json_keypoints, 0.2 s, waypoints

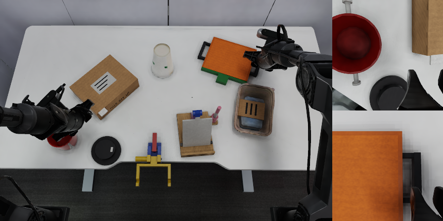R 528 -328 63, 40 -15 -91, -36 -93 0, 21. L 287 266 124, 37 -1 -93, 67 -69 27, 28. Camera 10 -2 857, 39 2 -92, 1 -100 -1
{"right": {"points": [480.5, -310.1, 171.9, 535.6, -308.9, 63.4, 520.9, -347.0, 63.2]}, "left": {"points": [241.9, 267.1, 235.0, 302.7, 249.9, 130.2, 270.4, 282.8, 117.1]}}

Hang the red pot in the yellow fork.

{"right": {"points": [479.9, -310.3, 171.4, 535.4, -308.9, 63.1, 521.1, -346.8, 62.9]}, "left": {"points": [217.6, 261.7, 216.1, 275.9, 273.0, 109.1, 248.1, 311.7, 108.7]}}
